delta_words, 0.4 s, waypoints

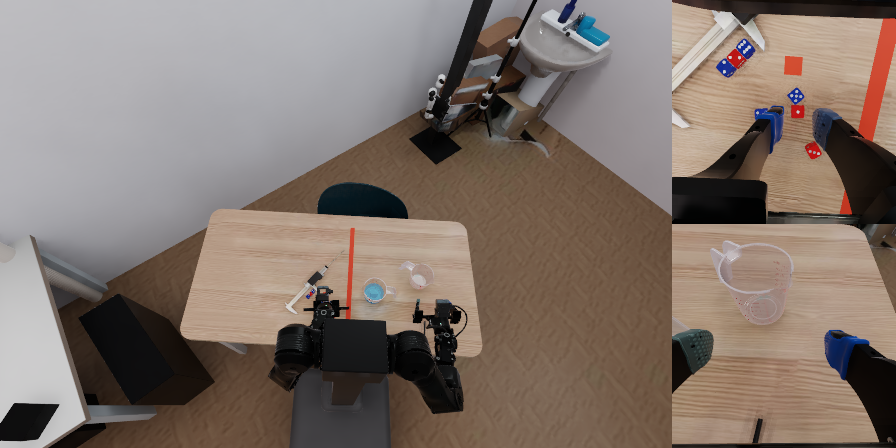R 361 1247 341, 2 49 87, 100 -1 -2, 95. L -33 1299 346, -2 89 46, 100 0 4, 27. Camera 1347, 0 88 47, 100 0 0

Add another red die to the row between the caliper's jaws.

R right 0 open 1 L right 4 down 13 near 4 tipnear 1 ccw 3 open 1
